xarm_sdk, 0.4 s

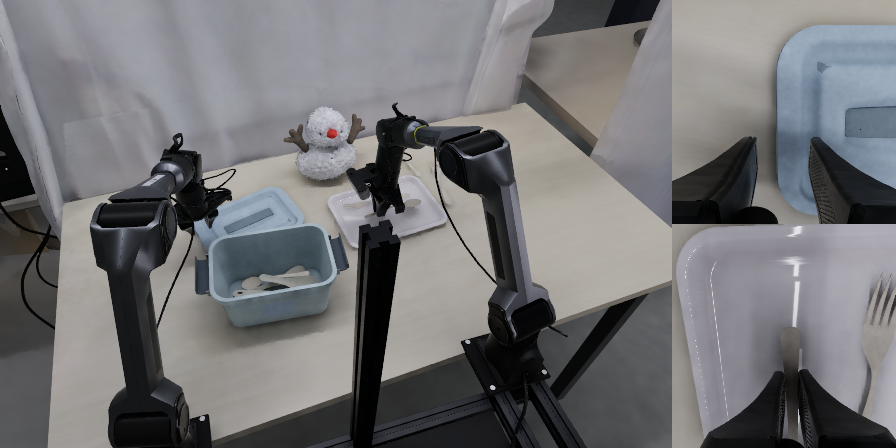R 421 -212 42, -1 8 -100, 100 9 0, 8. L 465 206 71, 24 4 -97, 26 -97 2, 34. Camera -323 118 838, 66 -20 -72, -29 -96 0
right.set_servo_cartesian([421.4, -212.2, 42.1, -179.9, -4.9, 95.4])
right.set_gripper_position(72)
left.set_servo_cartesian([464.9, 205.8, 70.5, 178.6, -13.8, 15.2])
left.set_gripper_position(292)

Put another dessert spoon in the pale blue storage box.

right.set_servo_cartesian([371.7, -126.3, 137.6, -182.9, -13.8, 85.2])
right.set_gripper_position(0)
left.set_servo_cartesian([465.0, 205.8, 70.8, 178.6, -13.8, 15.2])
left.set_gripper_position(299)
